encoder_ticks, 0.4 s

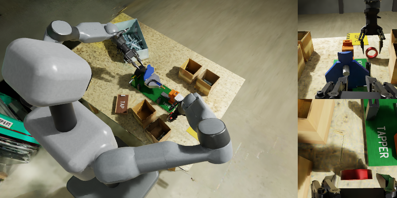R joints 52 47 -117 94 60 -15 -39, 471 -166 30, 1 34 -94, 100 -2 0, 74. L joints 142 50 -74 -55 -90 -26 74, 566 157 176, -5 -90 -42, -100 6 -1, 35. Camera -47 -406 1143, 41 33 -85, 63 -77 0
2645,2581,721,3118,2730,1881,1605,74,3663,2620,1207,1427,1021,1749,2891,35

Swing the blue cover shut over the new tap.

2645,2581,721,3118,2730,1881,1605,76,3716,2641,1150,1456,1013,1769,2867,36
